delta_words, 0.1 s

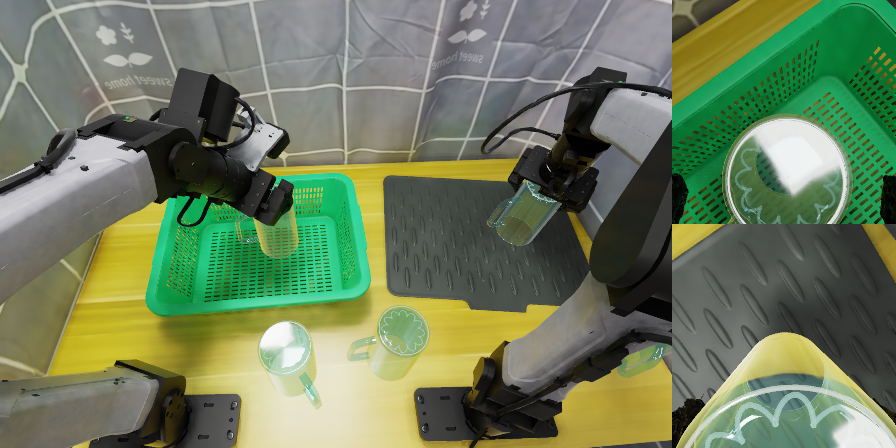R 386 479 418, 21 94 26, 80 -1 -60, 76. L -107 427 372, 31 81 50, 84 1 -54, 93. Camera 592, 2 81 59, 100 -2 0

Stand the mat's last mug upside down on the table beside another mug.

R left 3 near 9 tipaway 0 close 11 L right 5 up 7 tipaway 1 cw 1 tipright 1 open 1
